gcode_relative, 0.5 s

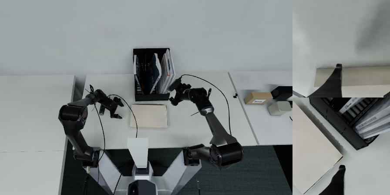R 301 -203 229, 50 24 -83, 69 -69 22, 78. L 284 137 46, -7 -49 -87, 99 -10 -3, 83. Camera -157 -16 976, 51 -2 -86, -2 -100 1

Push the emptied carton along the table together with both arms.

T1 G91 G1 X-22.0 Y-3.3 Z-51.4 A-2.4 B4.9 C14.0 S78.1
T2 G91 G1 X0.0 Y0.0 Z0.0 A0.0 B0.0 C0.0 S81.6
